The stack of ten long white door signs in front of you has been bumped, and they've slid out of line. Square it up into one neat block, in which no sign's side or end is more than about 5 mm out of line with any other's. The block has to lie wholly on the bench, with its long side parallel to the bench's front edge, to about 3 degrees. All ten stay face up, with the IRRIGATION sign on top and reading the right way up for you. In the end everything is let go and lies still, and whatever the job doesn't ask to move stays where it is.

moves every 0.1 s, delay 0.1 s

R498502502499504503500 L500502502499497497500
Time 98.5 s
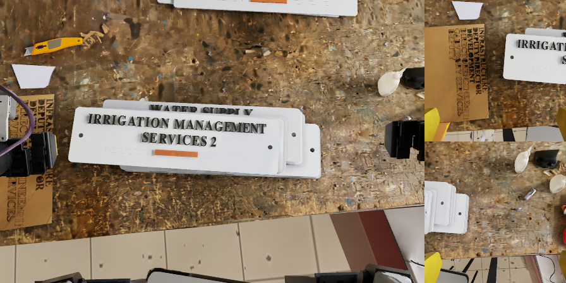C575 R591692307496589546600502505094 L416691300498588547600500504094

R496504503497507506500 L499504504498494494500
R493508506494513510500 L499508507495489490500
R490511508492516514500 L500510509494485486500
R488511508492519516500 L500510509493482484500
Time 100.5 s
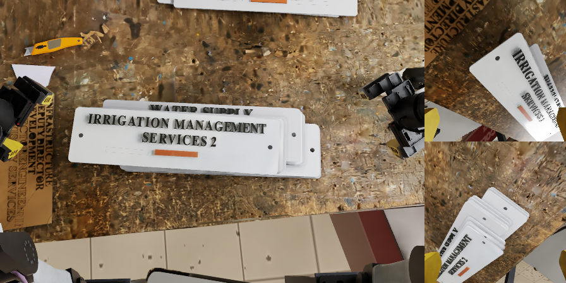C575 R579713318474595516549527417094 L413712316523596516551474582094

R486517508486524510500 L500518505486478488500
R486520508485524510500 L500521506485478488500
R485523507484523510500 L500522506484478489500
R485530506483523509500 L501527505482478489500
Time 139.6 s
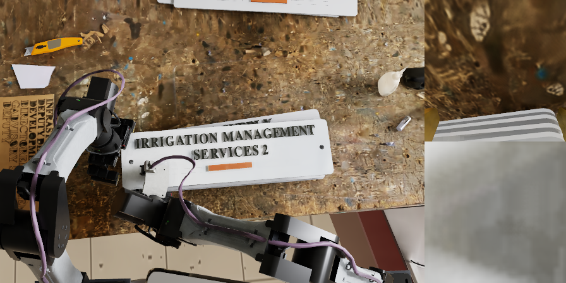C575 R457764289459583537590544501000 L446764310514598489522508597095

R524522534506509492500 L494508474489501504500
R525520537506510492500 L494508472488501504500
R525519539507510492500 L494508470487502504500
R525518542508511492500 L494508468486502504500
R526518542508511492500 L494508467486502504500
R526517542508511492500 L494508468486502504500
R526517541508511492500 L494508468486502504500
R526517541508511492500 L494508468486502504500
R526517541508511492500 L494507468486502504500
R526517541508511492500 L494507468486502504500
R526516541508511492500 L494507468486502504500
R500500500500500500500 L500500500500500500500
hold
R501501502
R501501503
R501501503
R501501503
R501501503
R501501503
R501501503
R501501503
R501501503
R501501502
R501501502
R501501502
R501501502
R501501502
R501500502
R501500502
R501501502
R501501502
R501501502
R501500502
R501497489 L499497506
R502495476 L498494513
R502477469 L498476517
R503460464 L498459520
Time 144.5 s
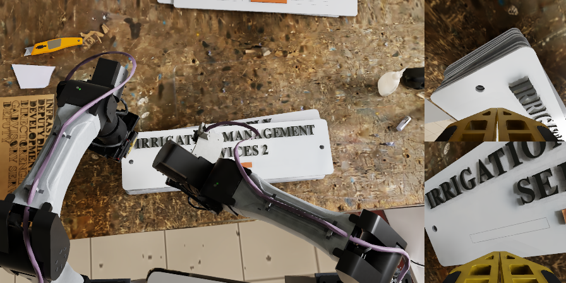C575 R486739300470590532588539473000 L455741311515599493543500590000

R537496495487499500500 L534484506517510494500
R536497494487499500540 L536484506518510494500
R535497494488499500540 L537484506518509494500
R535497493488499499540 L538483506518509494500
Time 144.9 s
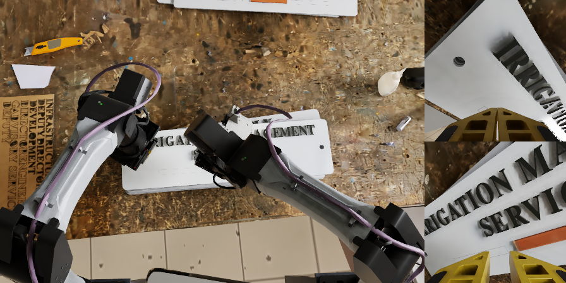C575 R499739307473593526585535462027 L466741308517599499554491583000

R535496494488499499540 L540483506518508494500
R535496494488499499540 L540482506518507494500
R534495495488499500529 L540482507518507495500
R532493496488499501513 L541482507518506495500
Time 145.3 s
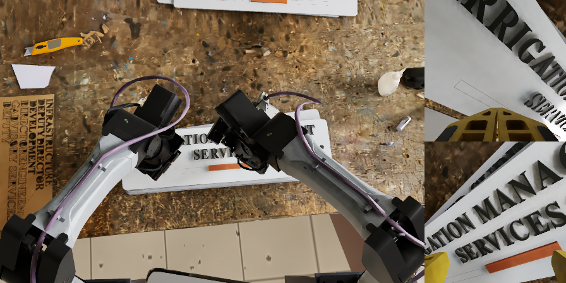C575 R513740313478596520583529452086 L478741304520598504564484575000

R530491497489499501505 L542482507518506495500
R528490498489499501500 L542482507518506495500
R527491499489499501500 L544482507518506495500
R527495499488500500500 L545483507518506495500
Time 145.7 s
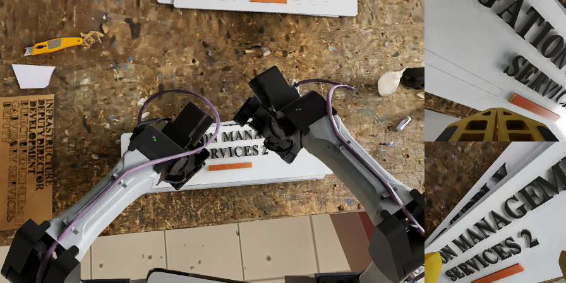C575 R527738319481597514579524443094 L491741301522597511572477566000

R527500498487500499500 L547484508517506495500
R525503497486500499500 L549485509517506495500
R524502497486500499500 L551483511517506494500
R523501498487500499500 L552481511518506494500
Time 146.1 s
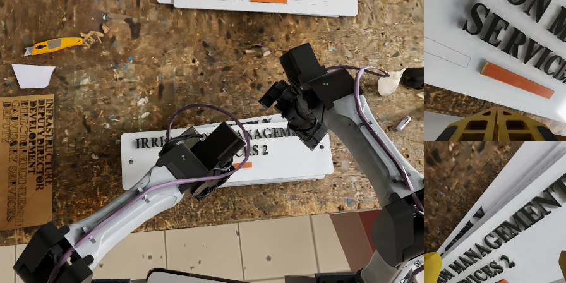C575 R540737326484598509574518435094 L504742297522596517579472555000

R522500497487500499500 L553480510518506494500
R521500497487501499500 L553479510518506494500
R519499496487501499500 L553480509517505494500
R517500496487501499500 L553480509517505494500
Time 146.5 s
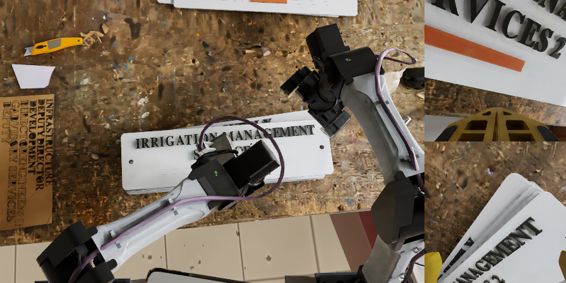C575 R552737332487599503569511429094 L518742294524594524584467543000

R517500495487501498500 L553479508516505494500
R516500494487502498500 L553479507516506493500
R513500492487502498500 L553479507516506494500
R509501490487502498500 L552480506516506494500
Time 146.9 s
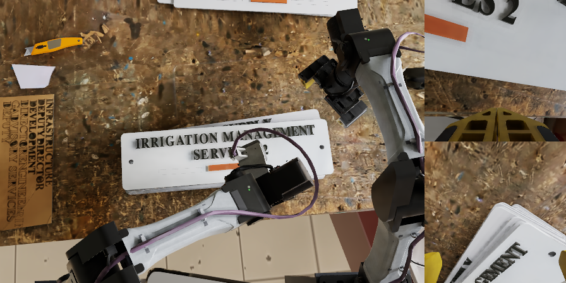C575 R561738337490599497564504423094 L532742291526592531587464533000

R506501490487502497500 L553480506516506495500
R500512487488502498500 L546493505515506495500
R495523484489502498500 L540504506514505495500
R491528482489502499500 L532510507512504496500
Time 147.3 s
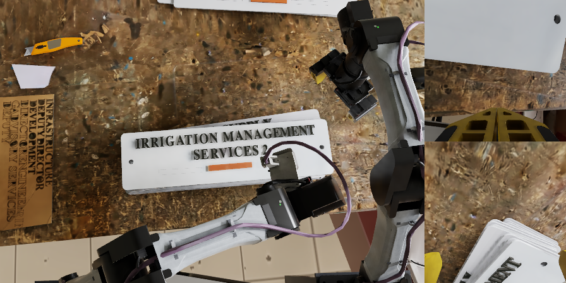C575 R567739339494599492560497420094 L546744288529588537590462522000

R488535484491501500500 L525515511510502495500
R487536488494500501500 L520513513509501493500
R487535489495499501500 L516509514508500492500
R486530492497499501500 L514507513508500492500
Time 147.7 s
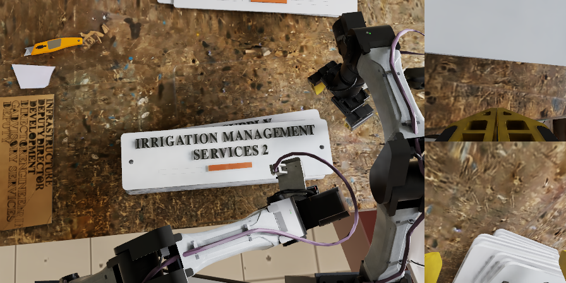C575 R568749337496599486558491419094 L550755288528588539591463519000

R486524494497499502500 L514504512507500492500
R486521492497499502500 L514502512507500493500
R486518491496499502500 L514498512506500493500
R486516488496499502500 L513496511506500493500
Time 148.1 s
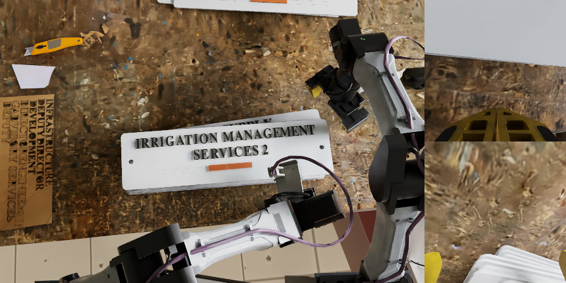C575 R568755338496599488558492419094 L550761288528587540591462518000

R486515488495498502500 L511496510506500494500
R486514487495498502500 L511497510506500494500
R486513487495498502500 L511497510506500494500
R486513486495498502500 L511496510506500494500
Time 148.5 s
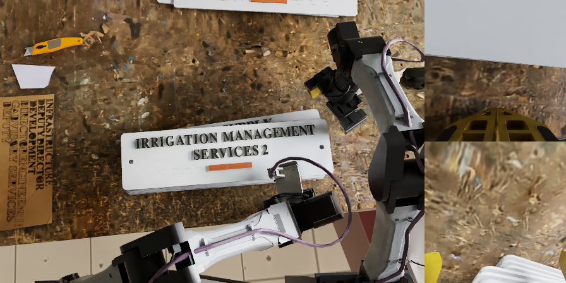C575 R568758338496599488557493418094 L550764288529587540590461518000

R486511486494498502500 L511493510506500494500
R486509486494498502500 L510493510505500495500
R486507486494498502500 L509493509505500496500
R486505486495498502500 L508493509505500496500
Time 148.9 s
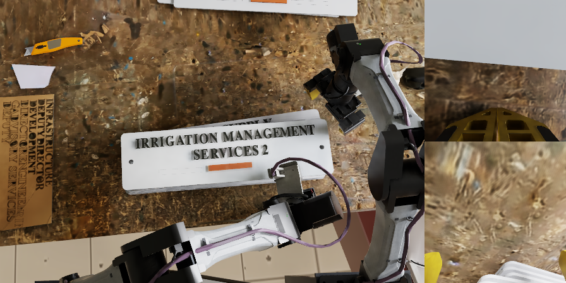C575 R568760338496599488557493418094 L551764289530586541590460518000

R486504485495498502500 L508492509505500496500
R486504485494498502500 L508493508505500496500
R488503487495499502500 L507493507504501497500
R489501490496499502500 L505493506503500497500
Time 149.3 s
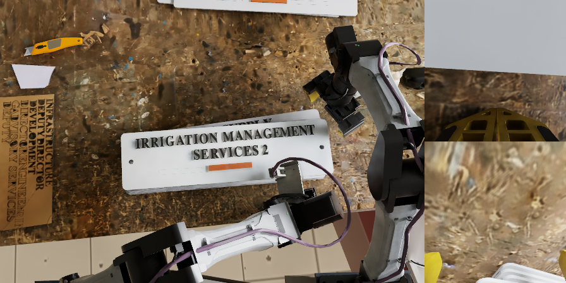C575 R567761337496599487558492419094 L552764289531585542589458517000

R493501491497499501500 L504494504
R497500494 L502495503
R500500497 L501496501
L500497501
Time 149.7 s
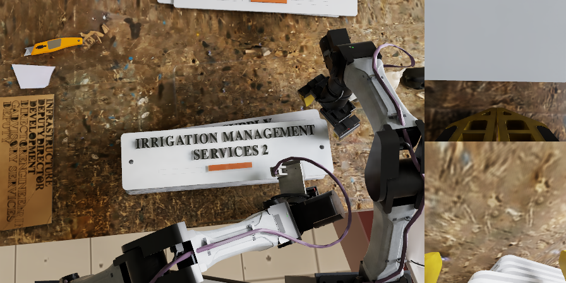C575 R565762335495599484559490420094 L553763290533583544589456516000

L500498500
L500497500
L500498499
L500498500
L500498500
L500498500
L500498499
L500498499
L500498500
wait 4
R501502500 L498506498499501501500
R502506499500500500500 L495515496498501503500
R502511498 L493522496497501504500
R502514499499500500500 L493526495496501505500
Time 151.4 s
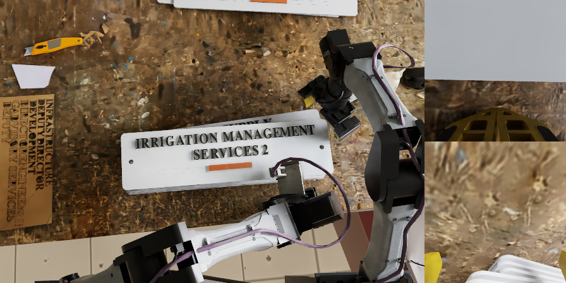C575 R565762334495598483559489420094 L553764290532584544589457516000

R503512491498500499500 L492527501497501505500
R503511482497500499500 L491528507497500506500
R505510472495500499500 L489528512498499506500
R506509464492499498500 L487528516498499507500
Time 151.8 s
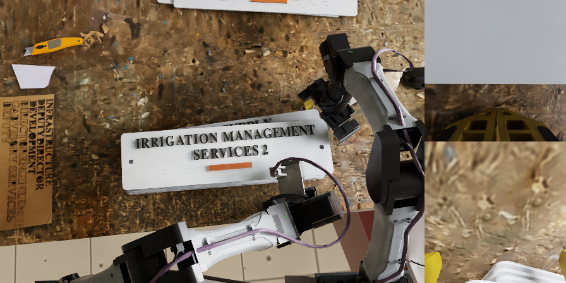C575 R565764333494599484559490420094 L553764291533583545589456515000

R506510460490499498500 L485528519498498507500
R506511457489499498500 L484528520498498508500
R507509448486498497500 L484529520498498508500
R508508442482498496500 L484530520498498508500
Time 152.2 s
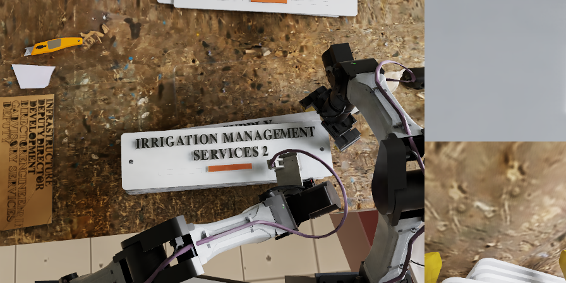C575 R566764328493599487558493419094 L552764296533582546588455516000

R508506447482497496500 L485530515498498508500
R508503446478496496500 L482528518499496508500
R508500445476496496500 L481527521500495508500
R508499442474495496500 L479525524501494507500
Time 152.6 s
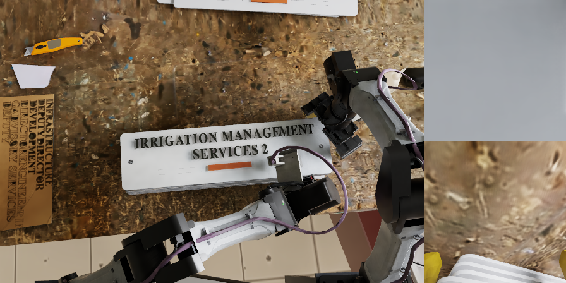C575 R566764325493599487557493418095 L552764297533582546588456516000

R508499442474495495500 L479525523501494507500
R508498441473495496500 L478524525501493507500
R508498442473495496500 L477523527502492507500
R508498440472495496500 L476522529502491507500
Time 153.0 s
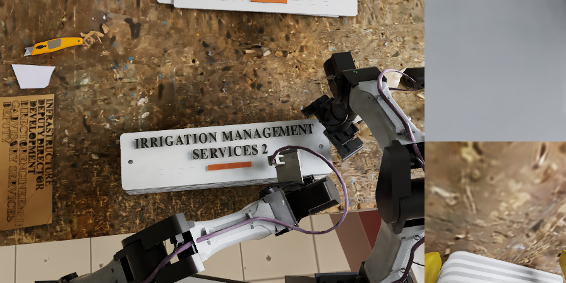C575 R566764323494599484557491419095 L552764297533582546589456515000

R509498437471495496500 L475521531503491507500
R509497434470495495500 L474520532504490507500
R509496432469495495500 L474519533504490507500
R509496432469495495500 L474519533504490507500
R509495433469495495500 L473518532504490507500
R509495433469495495500 L473518532504490507500
R509494433469495495500 L473517532504490507500
R509494433469495495500 L473517532504490507500
R509493433469495495500 L473516531504490507500
R500500500500500500500 L500500500500500500500
hold
L498501502
R500500498 L498501503
R500500498 L498501503
R500500498 L498501503
R500500498 L498501503
R500500498 L498501503
R500500498 L498501503
R500500498 L498501503
R500500498 L498501502
R500500498 L498501502
R500500498 L498501502
R500500498 L499501502
R500500498 L499501502
L499501502
L499500502
L499501502
L499501502
L499500502
L499501502
L499500502
hold
L499501502
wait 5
R499497510 L501497488
R498493522 L504493476
R497477527 L504475471
R497462530504500501500 L505455466
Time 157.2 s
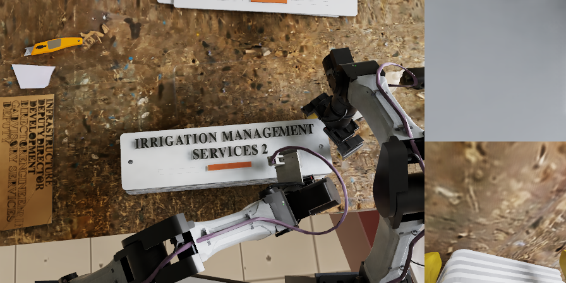C575 R566762325495598480557486419095 L552764297532582547589456516000

R498448522505500501500 L506434470498500498500
R499443515504500501500 L512415474497499494500
R501462508 L512429479497500493500
R502472505 L506445479493496493500
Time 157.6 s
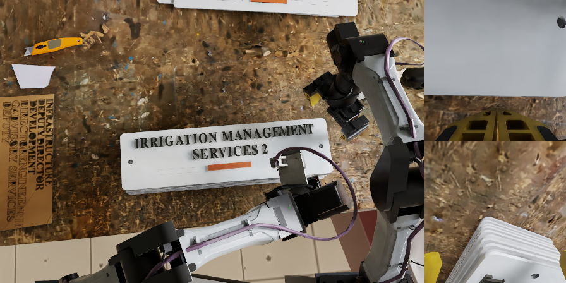C575 R565747330494598481557488419095 L552750295530582548588456519000

R502479505 L500464477488492493500
R504484511505500501500 L494478476484489492500
R506491515507500501500 L489485477481487489500
R508499515506500501500 L478489480480486487500
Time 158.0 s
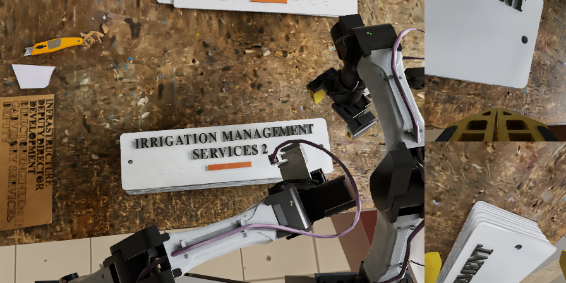C575 R566740328495597478558485420095 L551740294530583546582453531000

R509501517507500501500 L470488482480485486500
R511501519508501501500 L467486483480485485540
R511501520508501501500 L471483484482486484540
R509501520508501501500 L485485482486491485540
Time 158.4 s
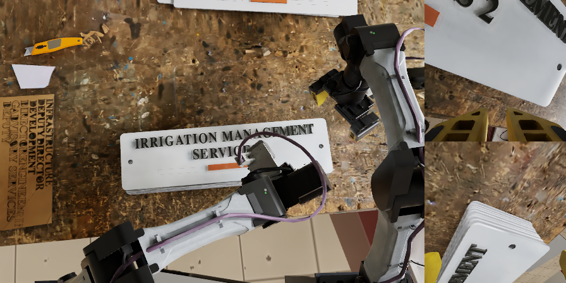C575 R567739328495597476559484421095 L537740295527588538571455555027

R508501520508500501500 L485487482486492486540
R507501520508500500500 L482489482486491486540
R507502519508501500500 L481490483486492488529
R507502519508501500500 L478488485486492488513
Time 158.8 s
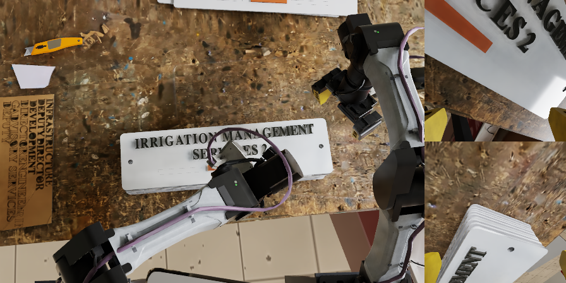C575 R568739328495597477559484421095 L526740296528590533558457569086

R506502518508501500500 L477487486487492488505
R506502518508501500500 L476490483486493489500
R506502518508501500500 L474490484486492489500
R505502518508501501500 L473490485486492489500
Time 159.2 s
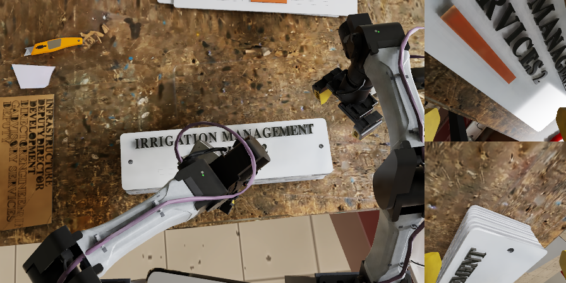C575 R569739328495597477559484421095 L513738298530591528545460580094

R504502518508501501500 L471492484486492490500
R502501516507500501500 L470493484486493490500
R500501512506500500500 L470493483486493491500
R499500508504499500500 L470494483485494491500
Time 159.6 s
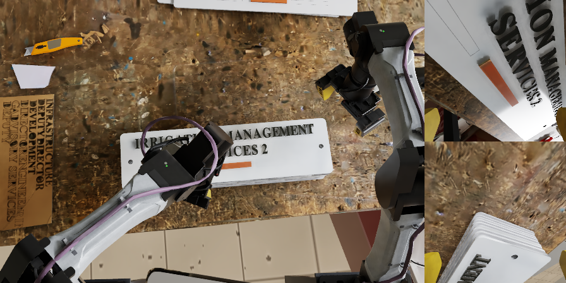C575 R570740331494598481558488420095 L499738300531592525530466589094

R499500504 L470494483485494491500
L470494483486495492500
L471495482486496492500
L471494482487497492500
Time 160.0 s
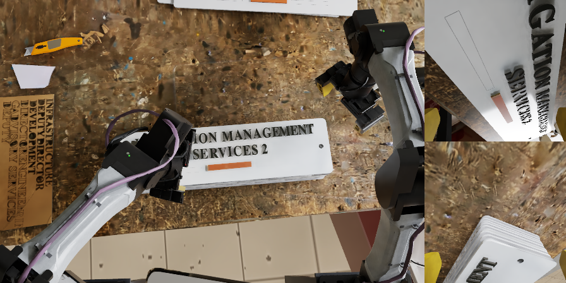C575 R570740333494599484559490420095 L484737302531593520515474595094

L471495483487497492500
L472495483487498492500
L473495483488499492500
L473495483488500492500
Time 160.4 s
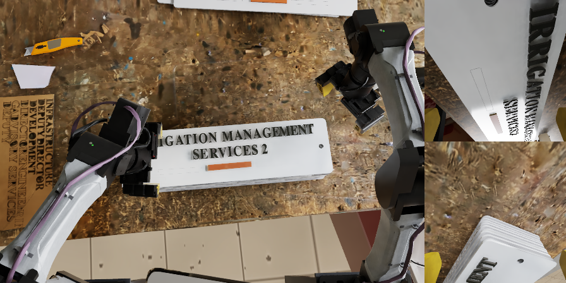C575 R570740333494599484559490420095 L469737303532594515502483599094

L474494483489500492500
L474493484490500492500
L475493487491501492500
L476493489491501492500
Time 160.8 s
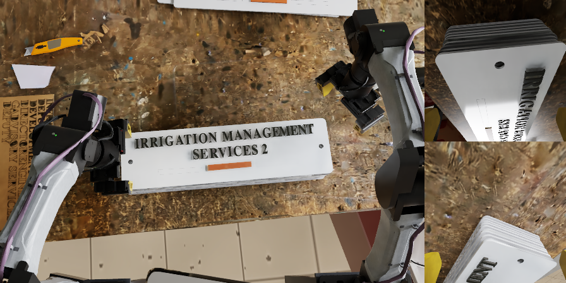C575 R570740333494599484559490420095 L454738304532594511492491599094

L479494492493503492500
L485496493494504493500
L491496493495505493500
L496495494496506493500
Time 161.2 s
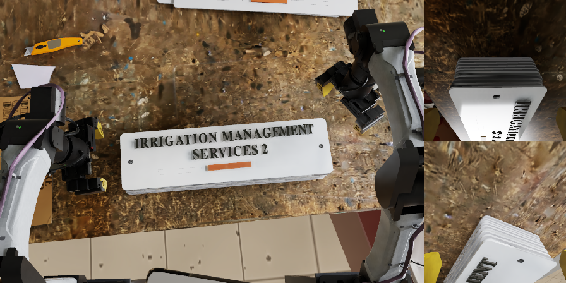C575 R570740333494599484559490420095 L440738304532594507486497599094

L500494496497506492500
L506494496498505492500
L510496495498505493500
L511497496499505493500
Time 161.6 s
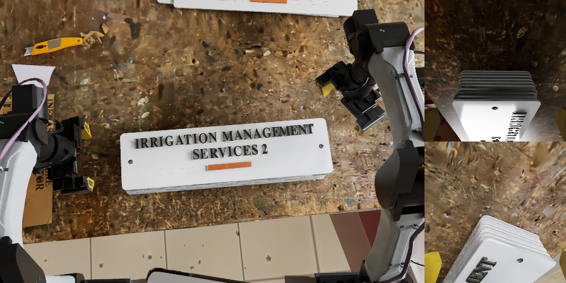C575 R570740333494599484559490420095 L434739304533594505487499599094

L511498496499505493500
L510499497498504493500
L510500497498504493500
L510501497498504493500
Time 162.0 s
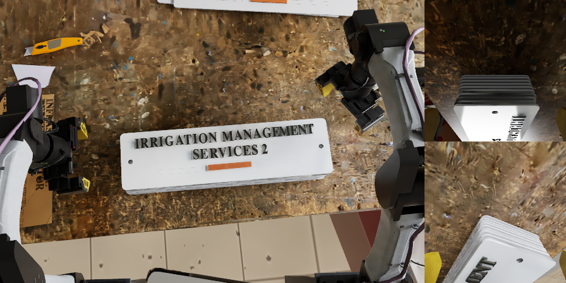C575 R570740333494598484559490420095 L432740304533594505487499599094

L512499497499504493500
L515497497499504493500
L517496497499504493500
L517496497499504493500
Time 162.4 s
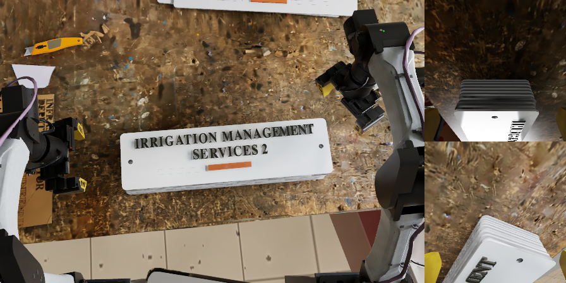C575 R570740333494598484559490420095 L430741304533594505488499599094

L517496497499503493500
L517496497499503493500
L516497497499503494500
L512498497499502495500
